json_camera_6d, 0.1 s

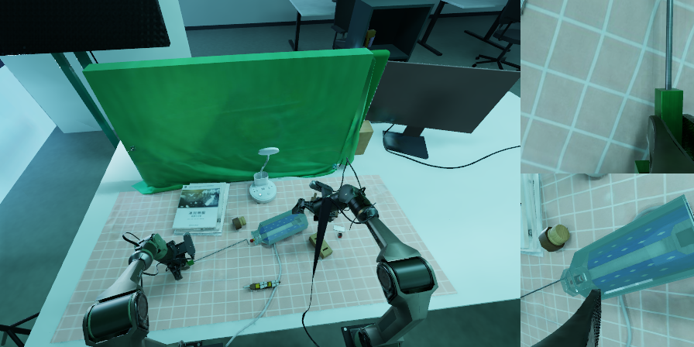R 175 156 858, -48 40 78, 87 32 37, 99. L -286 347 851, 23 58 78, 42 67 -62, 14. Camera 916, -2 -66 -75
{"right": {"position": [0.175, 0.156, 0.858], "rotation": [0.103, -0.856, 0.506, 0.870, 0.325, 0.372], "gripper": 0.099}, "left": {"position": [-0.286, 0.347, 0.851], "rotation": [0.878, -0.469, 0.093, 0.421, 0.667, -0.615], "gripper": 0.014}}

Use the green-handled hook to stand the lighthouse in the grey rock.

{"right": {"position": [0.175, 0.156, 0.858], "rotation": [0.103, -0.856, 0.506, 0.870, 0.325, 0.372], "gripper": 0.100}, "left": {"position": [-0.288, 0.343, 0.845], "rotation": [0.880, -0.465, 0.095, 0.422, 0.673, -0.608], "gripper": 0.000}}
